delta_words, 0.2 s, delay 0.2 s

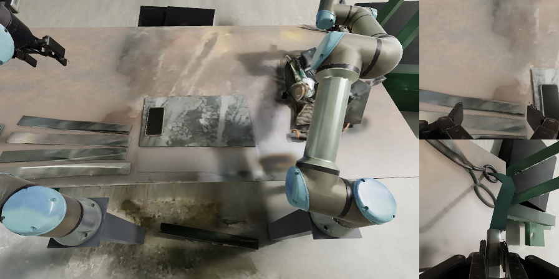R 707 622 1042, 66 73 20, 74 -67 3, 22. L -484 421 510, -2 95 31, 100 0 4, 87. Camera 749, 1 87 50, 100 -1 0

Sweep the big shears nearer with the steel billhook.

R left 29 up 1 near 5 cw 3 tipleft 1 close 22 L right 0 tipaway 0 open 1
